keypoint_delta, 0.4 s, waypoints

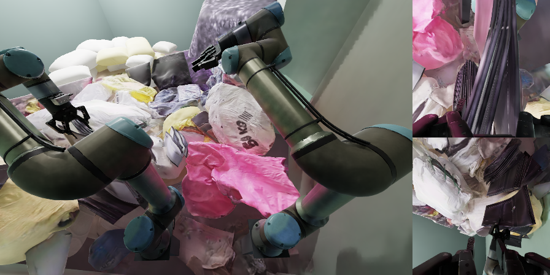R -49 294 603, -87 48 -6, 6 0 -100, 31. L -548 490 439, 24 93 -27, -42 -15 -89, 57. Camera 1016, -2 77 63, 100 3 0

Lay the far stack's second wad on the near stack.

R500500500500500496500500505 L422433418544504547506488481
